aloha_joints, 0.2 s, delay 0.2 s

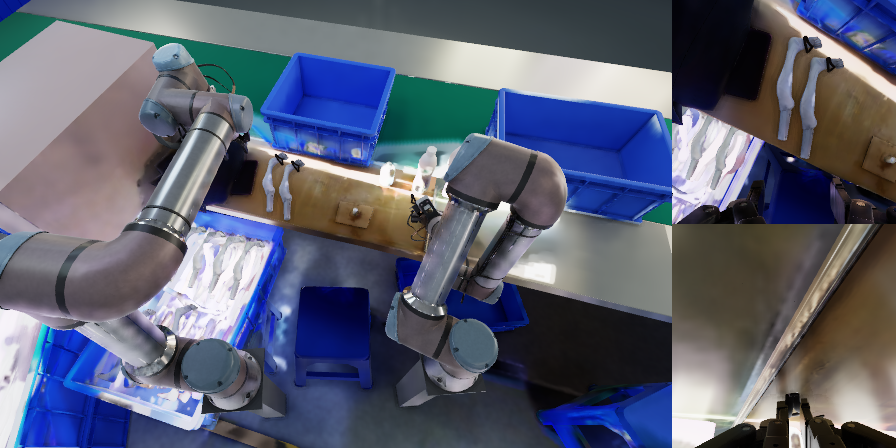R joints 59 -51 150 -235 -67 -19, 513 -333 18, 78 0 -62, 1 100 0, 12. L joints 77 -85 87 -97 -101 -199, 553 266 323, 2 -20 -98, 12 -97 20, 56. Camera -180 22 1066, 53 -3 -85, -7 -100 -1
[1.351, -1.485, 1.523, -1.690, -1.763, -3.479, 0.64, 1.035, -0.897, 2.615, -4.107, -1.164, -0.338, 0.14]

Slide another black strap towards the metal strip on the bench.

[1.351, -1.485, 1.523, -1.690, -1.763, -3.479, 0.64, 1.032, -0.918, 2.620, -4.087, -1.163, -0.341, 0.12]
